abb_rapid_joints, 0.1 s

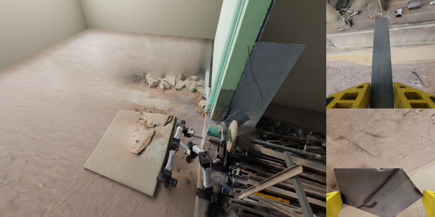R joints 35 123 84 -55 0 -27, 310 17 141, -4 -3 -100, 89 -46 -2, 86. L joints 2 138 130 -63 52 83, 528 86 295, 22 -78 -58, -97 -10 -24, 24. Camera -610 5 1739, 68 26 -68, 36 -93 0
T_ROB_R: MoveAbsJ [35.0,122.9,84.4,-54.8,0.1,-27.5], vmax, fine, tool0;
T_ROB_R: g_MoveTo 86.1;
T_ROB_L: MoveAbsJ [2.0,138.2,129.9,-62.7,52.4,83.5], vmax, fine, tool0;
T_ROB_L: g_MoveTo 23.5;

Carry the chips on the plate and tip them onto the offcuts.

T_ROB_R: MoveAbsJ [36.5,112.7,80.4,-57.9,0.4,-15.5], vmax, fine, tool0;
T_ROB_R: g_MoveTo 69.6;
T_ROB_L: MoveAbsJ [-2.1,140.0,132.3,-62.6,53.3,82.8], vmax, fine, tool0;
T_ROB_L: g_MoveTo 5.1;
